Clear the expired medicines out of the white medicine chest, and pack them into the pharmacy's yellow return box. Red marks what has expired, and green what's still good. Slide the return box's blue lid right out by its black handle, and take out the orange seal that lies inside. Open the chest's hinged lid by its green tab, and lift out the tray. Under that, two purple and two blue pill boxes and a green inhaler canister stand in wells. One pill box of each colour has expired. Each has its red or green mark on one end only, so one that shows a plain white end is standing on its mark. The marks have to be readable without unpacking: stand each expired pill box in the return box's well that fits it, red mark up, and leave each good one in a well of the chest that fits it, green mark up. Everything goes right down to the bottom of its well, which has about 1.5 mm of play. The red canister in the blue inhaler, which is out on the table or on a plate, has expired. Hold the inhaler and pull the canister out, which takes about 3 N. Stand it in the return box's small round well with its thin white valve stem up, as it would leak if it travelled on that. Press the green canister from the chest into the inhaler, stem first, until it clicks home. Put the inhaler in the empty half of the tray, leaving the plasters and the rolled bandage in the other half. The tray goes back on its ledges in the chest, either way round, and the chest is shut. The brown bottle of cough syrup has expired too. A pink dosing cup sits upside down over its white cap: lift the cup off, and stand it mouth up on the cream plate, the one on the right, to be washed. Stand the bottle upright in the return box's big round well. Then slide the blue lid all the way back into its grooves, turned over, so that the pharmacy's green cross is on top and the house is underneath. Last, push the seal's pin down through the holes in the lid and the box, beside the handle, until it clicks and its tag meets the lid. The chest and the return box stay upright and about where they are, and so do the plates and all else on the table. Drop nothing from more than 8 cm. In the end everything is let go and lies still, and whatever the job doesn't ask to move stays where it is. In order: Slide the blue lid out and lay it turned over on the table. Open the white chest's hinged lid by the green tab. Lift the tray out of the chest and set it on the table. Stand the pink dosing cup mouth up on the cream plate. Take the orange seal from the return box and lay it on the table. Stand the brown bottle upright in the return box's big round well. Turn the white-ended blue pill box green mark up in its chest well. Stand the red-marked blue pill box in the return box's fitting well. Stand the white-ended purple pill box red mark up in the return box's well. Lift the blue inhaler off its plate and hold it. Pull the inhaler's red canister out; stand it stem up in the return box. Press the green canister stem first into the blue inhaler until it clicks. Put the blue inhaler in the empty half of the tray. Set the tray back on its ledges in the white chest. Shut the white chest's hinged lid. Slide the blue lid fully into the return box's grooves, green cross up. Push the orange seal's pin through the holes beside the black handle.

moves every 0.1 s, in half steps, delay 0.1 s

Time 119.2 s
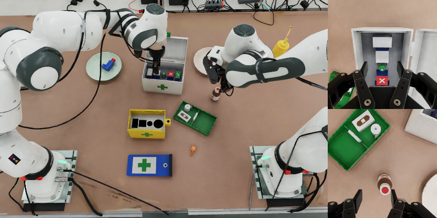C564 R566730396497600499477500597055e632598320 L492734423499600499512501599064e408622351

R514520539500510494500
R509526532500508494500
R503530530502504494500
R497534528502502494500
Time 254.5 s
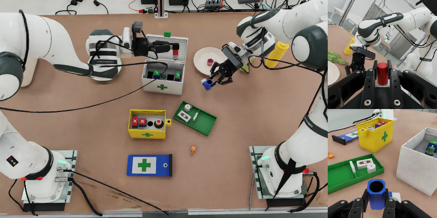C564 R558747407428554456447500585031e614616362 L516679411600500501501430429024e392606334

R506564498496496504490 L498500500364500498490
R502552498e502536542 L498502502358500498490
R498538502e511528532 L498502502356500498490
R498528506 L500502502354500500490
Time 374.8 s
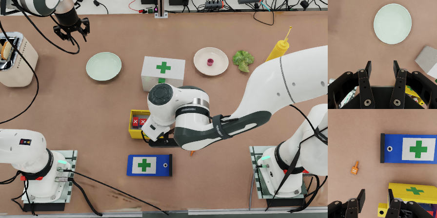C564 R506723328510600501400510501045e607602319 L409687425500600500594500535049e376598311

R508534420498500508500
R507528436498500506500
R507538440
R505550442500502506500
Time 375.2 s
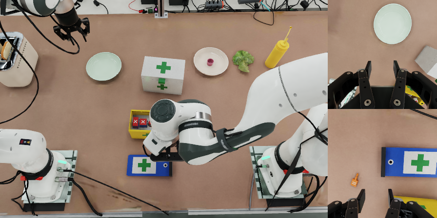C564 R508727316509600500400509500045e606602317 L409687425500600500594500535049e376598311

R500552450500502506500
R498572458
R495584470
R493576484
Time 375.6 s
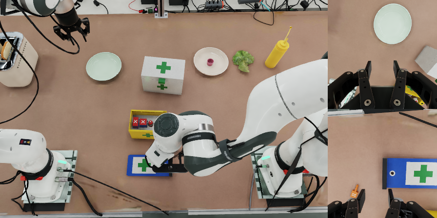C564 R509734309509600500400509502045e604603317 L409687425500600500594500535049e376598311

R490576494
R488570499
R488564503
R490554504
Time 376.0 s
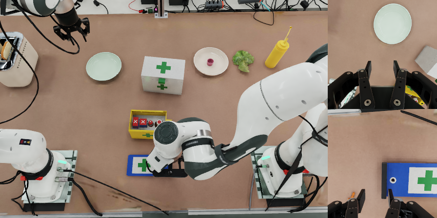C564 R509742308509600500400509502045e599605319 L409687425500600500594500535049e376598311

R492548506
R492542506
R492538506
R494538506
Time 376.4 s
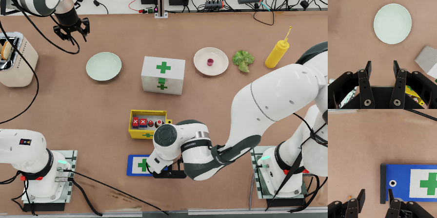C564 R509747308509600499400509502045e596607320 L409687425500600500594500535049e376598311

R494538506
R494538504
R494536504
R494530504
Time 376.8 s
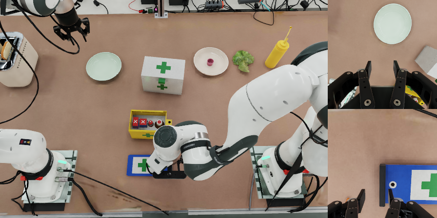C564 R509750308509600499400509502045e594607321 L409687425500600500594500535049e376598311

R494524504
R494518504
R494516506502498506500
R496514504
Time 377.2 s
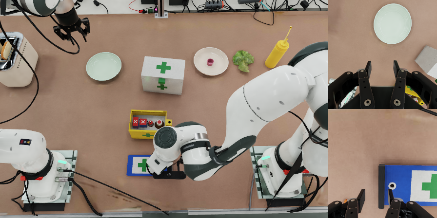C564 R508752308507600500400507501045e592608321 L409687425500600500594500535049e376598311

R498510502
R500506500
hold
hold
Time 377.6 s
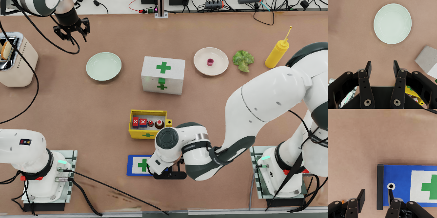C564 R508753309507600500400507501045e592609321 L409687425500600500594500535049e376598311

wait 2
R500508502
R498520502
R498532500
R498540498
R498544498
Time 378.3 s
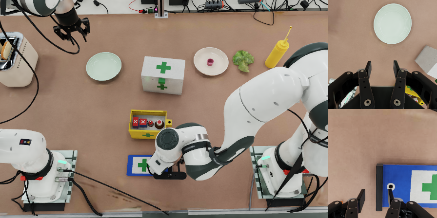C564 R508756309506600501400506501045e590610322 L409687425500600500594500535049e376598311

R496544498
R494530498
R494516498
R492504500
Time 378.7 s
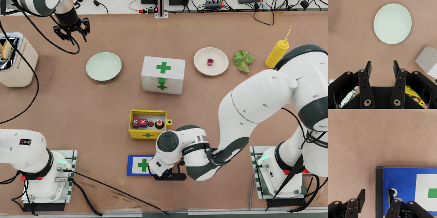C564 R509762309507600500400507501045e587612322 L409687425500600500594500535049e376598311

R490498500
R490498502500500498460
R490498502500500498460
R492498500500500498460
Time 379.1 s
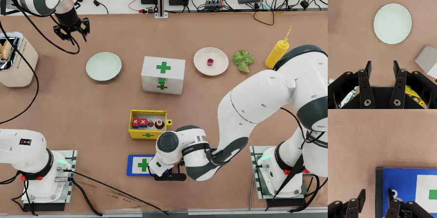C564 R508761309506600500400506501027e586612322 L409687425500600500594500535049e376598311

R496500500500500498473
R500502500500500496486
R502502500500500496486
R504502500500500498486
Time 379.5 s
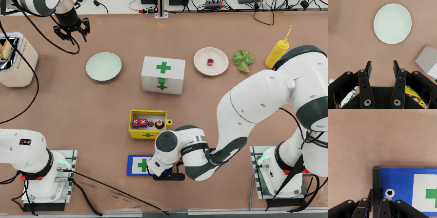C564 R507761309506600500400506501014e586612323 L409687425500600500594500535049e376598311

R504502500
R504502500
R504502500
R504502500
R504478500
R504452500
R504416500
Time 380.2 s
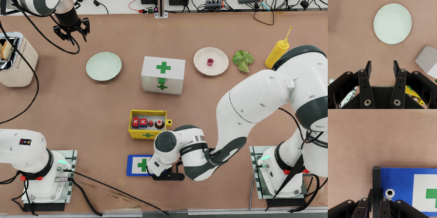C564 R507761309507600501400507501014e587612322 L409687425500600500594500535049e376598311

R504380498
R504356500
R506346502
R521354515498498506490
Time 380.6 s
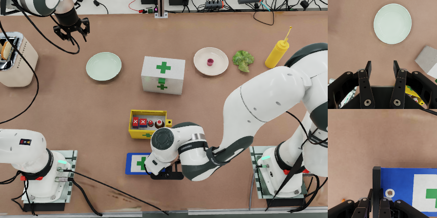C564 R507746309509600501400509502014e594607320 L409687425500600500594500535049e376598311

R535366524498500508490
R552386536498500510490
R568404545498502510490
R582430556498500510490
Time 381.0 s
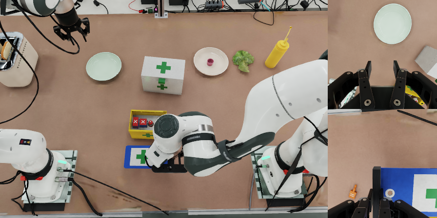C564 R510730313507600501400507503014e608602316 L409687425500600500594500535049e376598311

R589448562498500508490
R586462558498500508490
R584474558498500508490
R584480558498500508490
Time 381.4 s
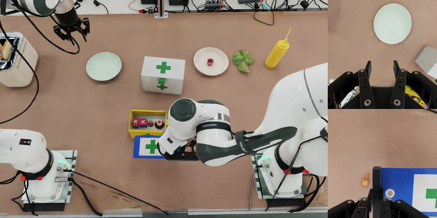C564 R521725322507600501400507503014e620599313 L409687425500600500594500535049e376598311

R585484560498500508490
R564486545498500508490
R564486545500498510490
R564486547500498510490
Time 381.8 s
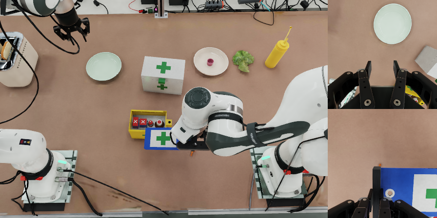C564 R531725330508600501400508503014e628598311 L409687425500600500594500535049e376598311

R572488555498498510490
R556486545498500510490
R560486547497500512490
R562486549499500512490
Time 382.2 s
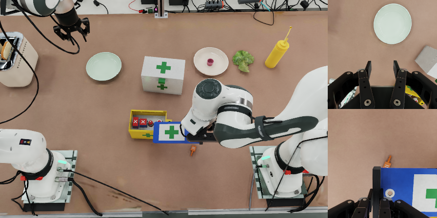C564 R540726338508600500400508503014e635598309 L409687425500600500594500535049e376598311

R572488555499498512490
R556488545499498512490
R556488545501498512490
R552490544502498510490
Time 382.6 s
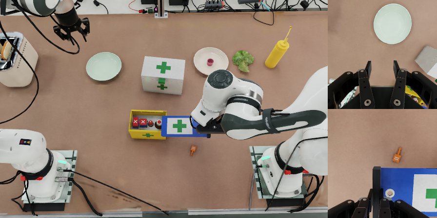C564 R550726345508600498400508504015e641599307 L409687425500600500594500535049e376598311

R552492544504498510490
R540490536504498510490
R533498531504496510490
R525504525506496510490
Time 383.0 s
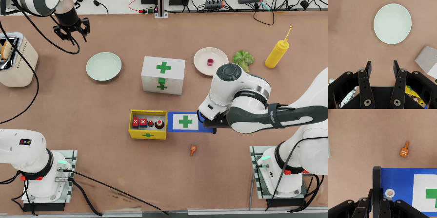C564 R555727349507600497400507504015e643599306 L409687425500600500594500535049e376598311

R521510525506496510490
R515512521506496510490
R509512516506496508490
R503512514506496508490
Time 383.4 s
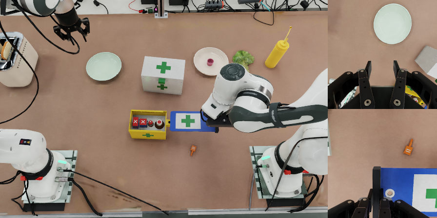C564 R558729350507600498400507504015e644599306 L409687425500600500594500535049e376598311

R501512514506496508490
R499516514504498508490
R499516514504498508490
R497514514504498508490
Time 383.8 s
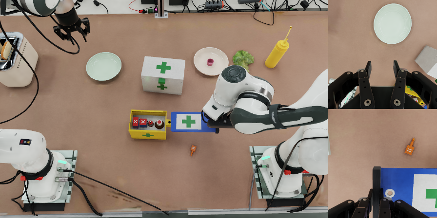C564 R558731350506600498400506504015e644599306 L409687425500600500594500535049e376598311

R497508516504498506490
R495504516504498506490
R495502516504498506490
R495500516504498506490
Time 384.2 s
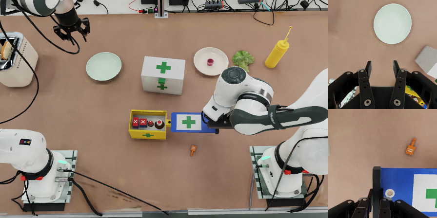C564 R558732350506600498400506504015e643599306 L409687425500600500594500535049e376598311

R495500516504498506490
R497500512504496506490
R500500508
hold
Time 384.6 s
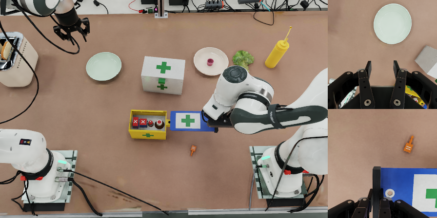C564 R557732352504600499400504503015e643599306 L409687425500600500594500535049e376598311

hold
R502496498
R502496498
R502496498
